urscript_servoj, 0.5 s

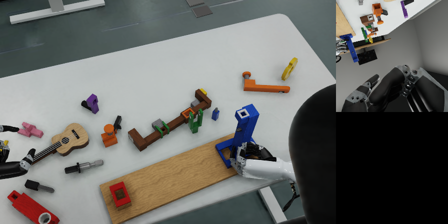R joints 13 -35 38 82 114 -21 -27, 394 -130 42, 85 12 -52, -18 98 -7, 25, tips -46 123 178, -52 172 196, -52 124 145, -72 130 134, -91 136 124. L joints -37 74 -10 -97 30 33 -28, 432 362 215, 50 -85 -15, 84 45 29, 50, tips 51 104 186, 54 188 196, 55 125 144, 76 130 135, 96 133 126. Camera -14 172 858, 56 -15 -82, -26 -97 0
servoj([0.2334, -0.6152, 0.6637, 1.4366, 1.9891, -0.3684, -0.4679]) # right
rq_move(185) # right
set_thumb([-0.046, 0.123, 0.178]) # right
set_index([-0.052, 0.172, 0.196]) # right
set_middle([-0.052, 0.124, 0.145]) # right
set_ring([-0.072, 0.130, 0.134]) # right
set_little([-0.091, 0.136, 0.124]) # right
servoj([-0.6500, 1.2892, -0.1759, -1.6848, 0.5264, 0.5680, -0.4805]) # left
rq_move(117) # left
set_thumb([0.051, 0.104, 0.186]) # left
set_index([0.054, 0.188, 0.196]) # left
set_middle([0.055, 0.125, 0.144]) # left
set_ring([0.076, 0.130, 0.135]) # left
set_little([0.096, 0.133, 0.126]) # left

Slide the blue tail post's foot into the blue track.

servoj([0.2335, -0.5811, 0.6558, 1.4581, 1.9854, -0.3402, -0.4283]) # right
rq_move(255) # right
set_thumb([-0.046, 0.123, 0.179]) # right
set_index([-0.052, 0.173, 0.196]) # right
rq_move(102) # left
set_index([0.054, 0.187, 0.196]) # left
